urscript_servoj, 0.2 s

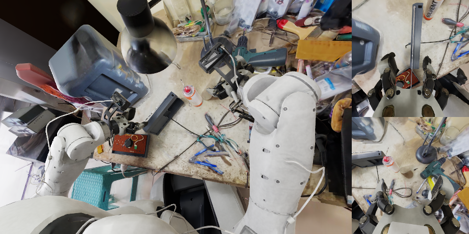R joints -106 -63 136 -114 -33 -45 64, 351 -450 224, 74 30 -60, 38 -93 1, 120. L joints 58 -82 -36 -103 66 3 -73, 361 -95 162, 33 -47 -82, -83 -56 -1, 67. Camera 92 -425 723, 34 29 -90, -26 -89 -38
servoj([-1.8472, -1.0949, 2.3781, -1.9818, -0.5829, -0.7769, 1.1251]) # right
rq_move(0) # right
servoj([1.0069, -1.4302, -0.6216, -1.7966, 1.1535, 0.0505, -1.2654]) # left
rq_move(113) # left

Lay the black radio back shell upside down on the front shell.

servoj([0.9804, -1.4379, -0.5969, -1.7723, 1.1285, 0.0581, -1.2574]) # left
rq_move(115) # left
